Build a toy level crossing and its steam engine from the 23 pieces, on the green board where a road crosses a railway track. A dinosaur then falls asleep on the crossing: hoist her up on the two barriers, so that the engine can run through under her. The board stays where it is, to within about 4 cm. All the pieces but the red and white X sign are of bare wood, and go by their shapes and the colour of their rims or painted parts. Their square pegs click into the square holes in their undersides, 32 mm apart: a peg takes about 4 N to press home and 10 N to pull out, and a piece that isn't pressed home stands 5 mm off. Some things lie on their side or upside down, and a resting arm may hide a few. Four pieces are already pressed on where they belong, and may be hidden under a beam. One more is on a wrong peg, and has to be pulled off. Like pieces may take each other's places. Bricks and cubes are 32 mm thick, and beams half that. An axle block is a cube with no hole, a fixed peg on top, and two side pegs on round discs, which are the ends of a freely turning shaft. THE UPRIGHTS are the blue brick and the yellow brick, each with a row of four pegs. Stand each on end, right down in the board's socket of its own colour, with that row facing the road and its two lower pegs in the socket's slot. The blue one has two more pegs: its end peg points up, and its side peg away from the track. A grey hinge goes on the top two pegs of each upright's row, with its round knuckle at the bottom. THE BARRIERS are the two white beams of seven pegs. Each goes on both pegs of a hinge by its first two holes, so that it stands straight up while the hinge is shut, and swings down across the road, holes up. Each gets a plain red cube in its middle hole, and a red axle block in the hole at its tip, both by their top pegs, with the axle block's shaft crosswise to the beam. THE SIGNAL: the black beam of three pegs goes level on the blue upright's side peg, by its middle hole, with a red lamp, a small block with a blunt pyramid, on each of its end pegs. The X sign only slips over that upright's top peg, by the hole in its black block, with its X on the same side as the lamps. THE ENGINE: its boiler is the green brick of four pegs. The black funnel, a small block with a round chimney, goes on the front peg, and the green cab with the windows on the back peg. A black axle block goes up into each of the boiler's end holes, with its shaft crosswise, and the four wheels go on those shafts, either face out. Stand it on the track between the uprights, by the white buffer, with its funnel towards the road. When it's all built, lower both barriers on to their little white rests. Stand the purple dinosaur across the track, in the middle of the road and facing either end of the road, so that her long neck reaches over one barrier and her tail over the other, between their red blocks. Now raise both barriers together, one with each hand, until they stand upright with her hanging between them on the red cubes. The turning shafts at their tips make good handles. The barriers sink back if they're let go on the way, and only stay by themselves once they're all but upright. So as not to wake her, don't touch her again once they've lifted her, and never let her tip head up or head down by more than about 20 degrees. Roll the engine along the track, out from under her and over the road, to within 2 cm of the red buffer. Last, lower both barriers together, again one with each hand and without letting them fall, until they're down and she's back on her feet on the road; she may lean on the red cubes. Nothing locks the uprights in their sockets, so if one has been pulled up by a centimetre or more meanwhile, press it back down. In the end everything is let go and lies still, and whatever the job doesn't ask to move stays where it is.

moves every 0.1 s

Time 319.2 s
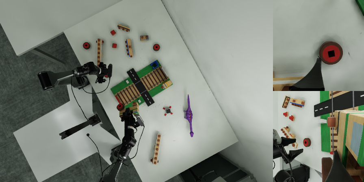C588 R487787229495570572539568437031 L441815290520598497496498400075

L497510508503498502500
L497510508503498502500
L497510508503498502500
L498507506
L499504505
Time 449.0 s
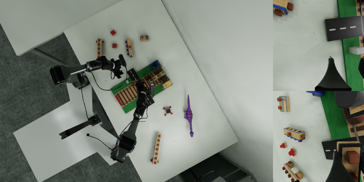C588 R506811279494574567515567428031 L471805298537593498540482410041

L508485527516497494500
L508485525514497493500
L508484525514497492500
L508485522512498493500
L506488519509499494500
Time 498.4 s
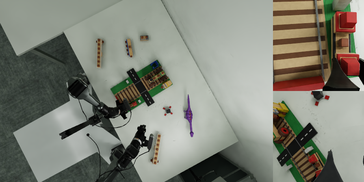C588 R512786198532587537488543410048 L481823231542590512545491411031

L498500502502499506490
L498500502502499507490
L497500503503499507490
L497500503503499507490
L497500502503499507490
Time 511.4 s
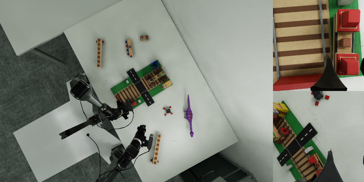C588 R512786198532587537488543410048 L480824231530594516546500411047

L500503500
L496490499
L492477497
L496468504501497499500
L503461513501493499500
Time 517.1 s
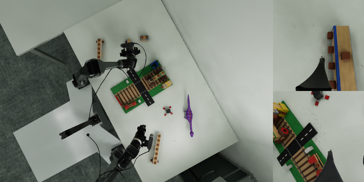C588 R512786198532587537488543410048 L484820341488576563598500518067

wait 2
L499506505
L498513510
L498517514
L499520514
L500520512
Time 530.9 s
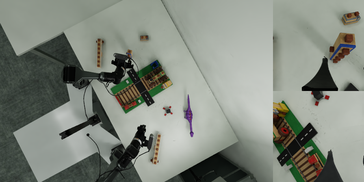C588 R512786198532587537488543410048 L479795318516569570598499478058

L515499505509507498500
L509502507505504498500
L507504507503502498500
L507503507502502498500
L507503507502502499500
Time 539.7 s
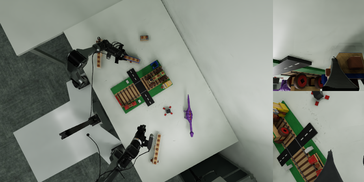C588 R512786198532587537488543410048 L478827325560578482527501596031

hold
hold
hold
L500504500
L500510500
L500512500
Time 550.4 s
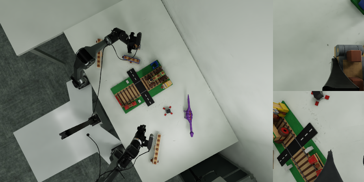C588 R512786198532587537488543410048 L497811340548587491486497401031

L474498468502508498490
L483497477502506498490
L484500479502506498490
L484503481502505498490
L482505480502505499490
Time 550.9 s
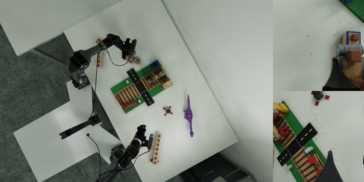C588 R512786198532587537488543410048 L489813330548587487478497403031

L484505482502505499490
L489502487502504499490
L492503491502503498490
L494504493
L495505495
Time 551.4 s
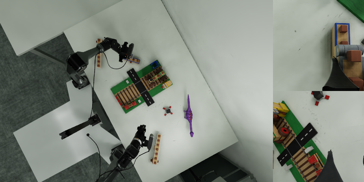C588 R512786198532587537488543410048 L485816325548586485474498403031

L495504496
L495504496
L495504496502501500490
L495504496
L496502497
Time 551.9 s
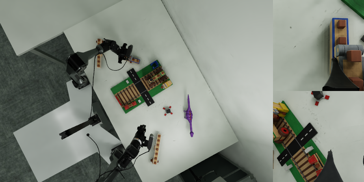C588 R512786198532587537488543410048 L483818323548587485474498404031

L497500498
L499498499
L500497499
L499497499
L499498499
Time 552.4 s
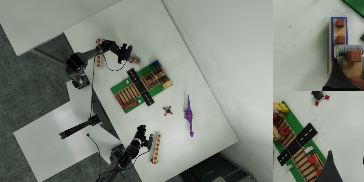C588 R512786198532587537488543410048 L482818323548587486473499404031

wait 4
L499499501
L497499502
L497499502
L496500502
L497500501
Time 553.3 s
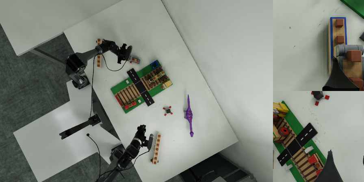C588 R512786198532587537488543410048 L482818323548586486472500404031

L497500501
L498500501
L498500501
hold
hold
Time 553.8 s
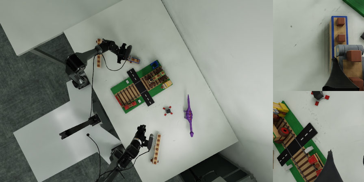C588 R512786198532587537488543410048 L482818324549586487473500404031

hold
hold
hold
hold
L500500501
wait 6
L500501499
L501501497
L501501497
L501501498
hold
hold
hold
hold
hold
L500502499
L499503499499500501490
L499503499
L499504499500500500490
L500504500
L499504500
L499504500
L499504500
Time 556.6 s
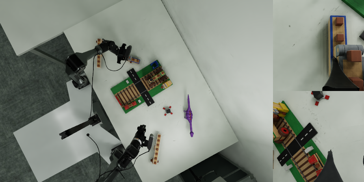C588 R512786198532587537488543410048 L481818323549586486473500404031

L500504500
L500504501
L500503501
L500504500
L499504500
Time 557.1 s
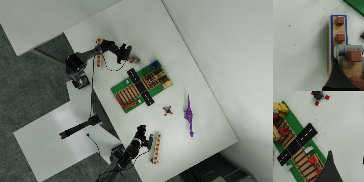C588 R512786198532587537488543410048 L481819323549586486473500404031

L499503500
L500503500
L499504500
L499505500
L499505500
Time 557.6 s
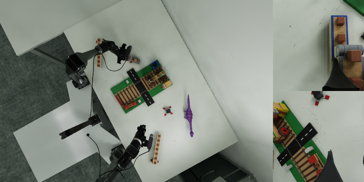C588 R512786198532587537488543410048 L482819323549586487473501404031

L499506500
L498506499
L499503499
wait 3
L498504498499501501490
L497508498498501502490
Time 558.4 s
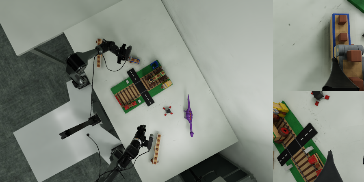C588 R512786198532587537488543410048 L482820323549586487473500404031

L496511497498501503490
L495514497498501503490
L495513498498501503490
L494515497498501503490
L493517498498501503490
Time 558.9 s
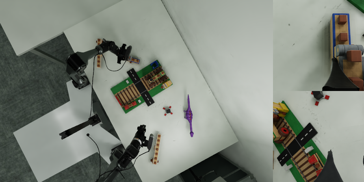C588 R512786198532587537488543410048 L482821323549586486473500404031

L493516498497501502490
L493515498497501500490
L494515496497501501490
L495515494498501503490
L494515495498501506490
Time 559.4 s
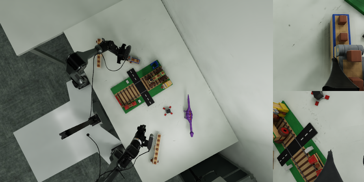C588 R512786198532587537488543410048 L482821324552584485473499404031

L494515495499501508490
L495515495500502509490
L495514495500501510490
L494514496500501508490
L494514498499501506490
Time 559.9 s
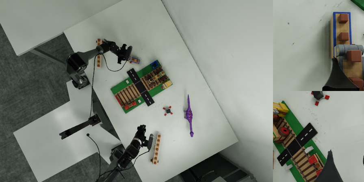C588 R512786198532587537488543410048 L482821323547587487473500404031

L493513498498501503490
L493513498497501501490
L493512497
L494512496
L494512496498501503490
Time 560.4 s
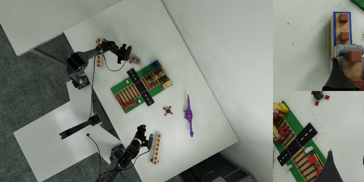C588 R512786198532587537488543410048 L482822324548586486472500404031

L494512496498501503490
L494512497498501503490
L494512497498501503490
L494512496498501503490
L494512496498501503490
L494512496498501503490
L494512496498500503490
L494512496498500503490
L494512497498500503490
L494512497498500503490
L495506497
L497500498499500502490
L498495499499499501490
L500489501500499500490
L500490501
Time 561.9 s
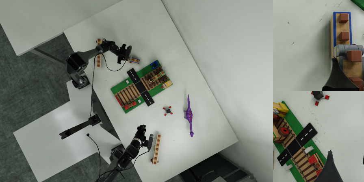C588 R512786198532587537488543410048 L481822324548587486474499404031

L500491501
L500491501
L500491501
L501491501
L501491500
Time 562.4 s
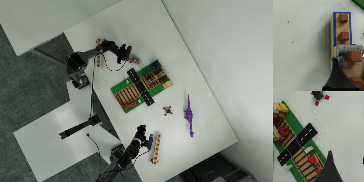C588 R512786198532587537488543410048 L481821324548587486473499404031

L501492501
L501494501
L501496501
hold
hold
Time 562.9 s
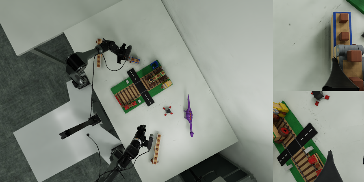C588 R512786198532587537488543410048 L481820324548586486473499404031

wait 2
L501503500
L501505499
L501508499
L501511499
L500510499
L500510499
L499509499500500500517
L499509500500500500517
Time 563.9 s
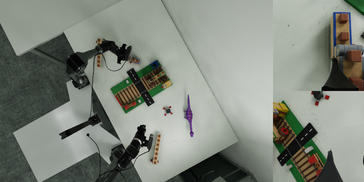C588 R512786198532587537488543410048 L482820323549586485472500404039

L499509500500499500515
L499509500
L498508500
L499506500
L499503499
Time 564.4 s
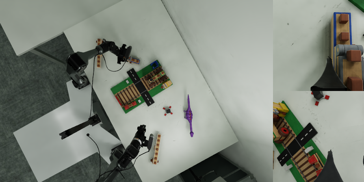C588 R512786198532587537488543410048 L482822323549586486473500404047

L493491502
L487479504
L482467505499500501500
L479458505499499501500
L483464503495494501500
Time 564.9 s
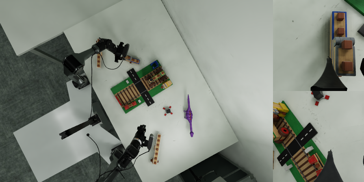C588 R512786198532587537488543410048 L477814325549586486474499403047

L488472502492489501500
L491482500489485501500
L492486500488483502500
L493488500487482502509
L494489500486480502509
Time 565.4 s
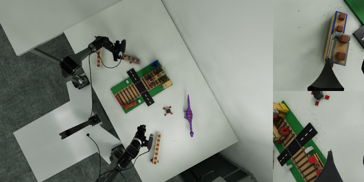C588 R512786198532587537488543410048 L474809326549586484496484401053

L495490499485480501500
L495490499485480501500
L495491498485480501500
L495492498485480502500
L495493497485480502500
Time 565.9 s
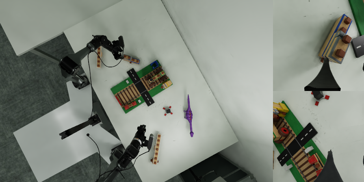C588 R512786198532587537488543410048 L472808326552584482523466409055

L495493497485480502500
L495494497484480502500
L495494497484480502500
L495494497484481502500
L495494497484481502500
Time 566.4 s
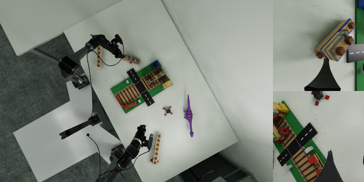C588 R512786198532587537488543410048 L471808326554582481548451427055

L496494497484481502500
L496495497484481502500
L496496496484481502500
L496496497484481502500
L496495497484481502500
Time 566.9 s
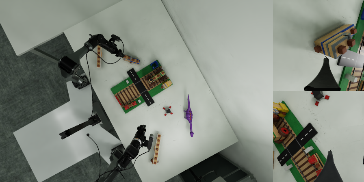C588 R512786198532587537488543410048 L470808326556580479566441454055

L497495497483481502500
L497495497483481502500
L497495497483482502500
L497496497483482502500
L497496497483482502500
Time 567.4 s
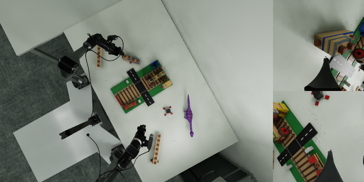C588 R512786198532587537488543410048 L469808326559577478577437486055

L498497497483482502500
L498497497483482502500
L498497497482482502500
L498498498482482502500
L498498498482482502500
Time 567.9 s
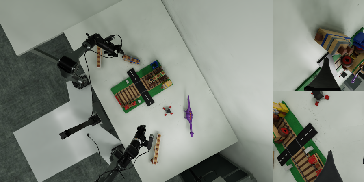C588 R512786198532587537488543410048 L469808327563575478578440520055

L498499498482482502500
L498500498481482503500
L498500498481482503500
L499500498481482503500
L499501499482483502500
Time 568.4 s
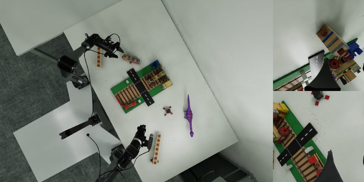C588 R512786198532587537488543410048 L468809327566572478571451551055

L499501499482483502500
L499501500482483502500
L499502500481482502500
L500502500481482502500
L500502500481483502500
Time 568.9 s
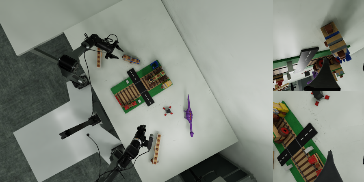C588 R512786198532587537488543410048 L468810327569569478556468576055

L501503500482483502500
L501504500482483502500
L501504500482483503500
L502505500483484503500
L503506500484485503500
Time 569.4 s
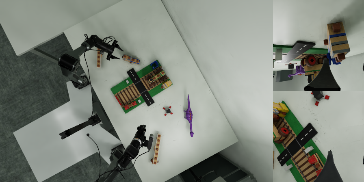C588 R512786198532587537488543410048 L469811327572566478538489592055

L503505500489490502500
L503505499493493501500
L504505499495495501500
L505506497495496501500
L505506497495496501500
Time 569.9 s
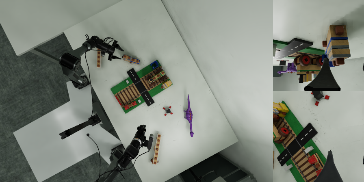C588 R512786198532587537488543410048 L470814327572566479529498596055

L503504498496498500500
L501502498
hold
hold
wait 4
R497495507498498500500 L505502498
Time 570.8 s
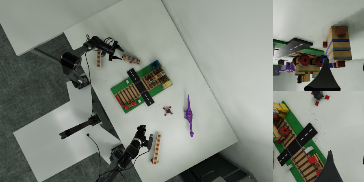C588 R512785198532587538488543410048 L471815327573565479528500596055

R494489514495495501500 L510505496500500500500
R488495524491491501500 L514508495
R483506529488488501500 L516510496501500500500
R485511523489490501500 L512509499
R484515522489490499495 L510508500
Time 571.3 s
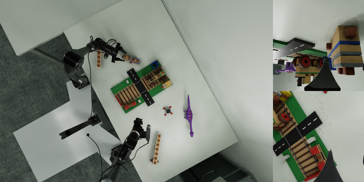C588 R506785208526591532501533406047 L476818324573565477528502596055

R482517524488489498495 L510507501502501500500
R481518524489489498500 L509507501
R480520524489489497500 L509506501
R478522523490489496500 L509504503
R476523524490489495500 L509503503
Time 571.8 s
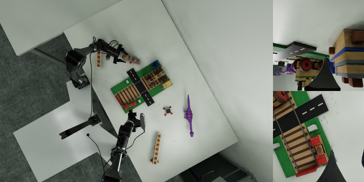C588 R497793219524594523518519404043 L478821322572565476529503596055

R475524523491489495500 L508503504
R475525522492488494500 L508502504
R474526522493488494500 L507501504
R483517516496492495500 L506500505
R484519515496492495500 L504499505
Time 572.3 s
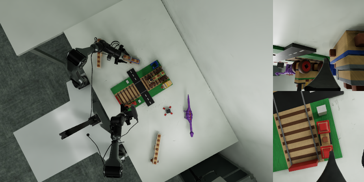C588 R487803226526595516533507406043 L480823322572565476529503596055

R482522514496491495500 L503499505
R480525515496490495500 L503498505
R485526512497492496500 L503498505
R491525508498494496500 L502498504
R496523505498496497500 L501499502
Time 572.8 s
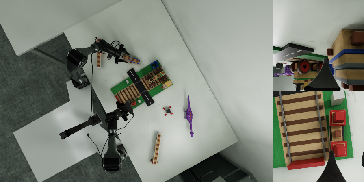C588 R481812231529594515543501410043 L481823323572565477529501596055

R498516502499498498500
R500509501 L500500501500500500460
R500505500 L500500501500500500460
R501503499 L500500500500500500460
R501503499 L500500500500500500470
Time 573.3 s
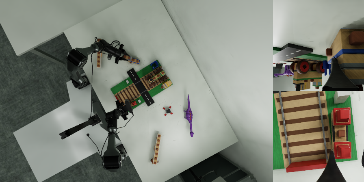C588 R480814231529594516544501410043 L481822323572565478529501596031

R501503498 L500500500500500500470
R500503499 L500500500500500500470
R500502499 L500495499
L500492499
L500489498499500500490
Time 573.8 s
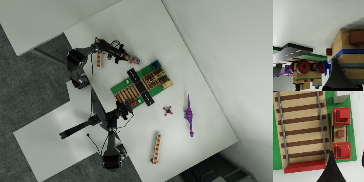C588 R481815231530594515544500410043 L481822323572566478529501596031

L500489498
L500487498
L501485498
L501483498
L501483498
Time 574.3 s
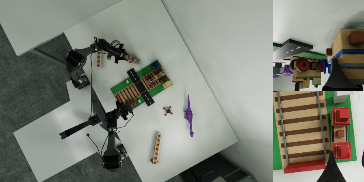C588 R481815231530594515544500410043 L481820323571566478528502596031

L501487497
L501489497
L501491497
L501491496
L501491496499502498490
